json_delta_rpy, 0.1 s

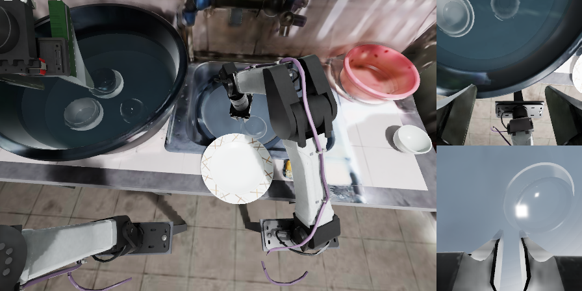R 431 -117 113, 25 -30 -92, -32 -92 21, 19. L 277 273 505, 46 -1 -89, -1 -100 1, 87. Camera 42 4 752, 39 -2 -92, -2 -100 2

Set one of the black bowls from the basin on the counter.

{"right": {"position": {"x": 0.8, "y": -2.2, "z": -3.5}}}
